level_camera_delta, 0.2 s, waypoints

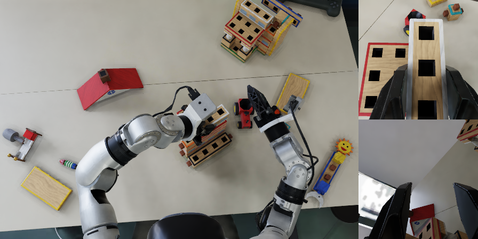R 183 776 331, -43 -2 90, 44 87 23, 45. L 74 798 258, 63 70 35, 56 -9 -83, 31. Camera 950, 0 95 31, 100 0 0

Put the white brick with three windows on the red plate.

R500500500500500500499 L499504499500500501486
